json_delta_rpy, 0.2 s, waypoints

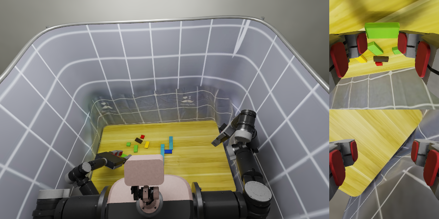R 421 -411 269, 30 -1 -95, 63 -75 21, 104. L 425 238 48, 53 -26 -81, 47 88 2, 55. Camera -125 -63 1226, 64 0 -77, -3 -100 -2

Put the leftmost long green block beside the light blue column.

{"right": {"position": {"x": 0.0, "y": 0.0, "z": -0.1}, "rotation": {"roll": 0.0, "pitch": 0.0, "yaw": 0.1}, "grip": 1.00}, "left": {"position": {"x": 0.9, "y": 0.5, "z": 1.2}, "rotation": {"roll": 0.2, "pitch": -0.3, "yaw": -0.1}}}
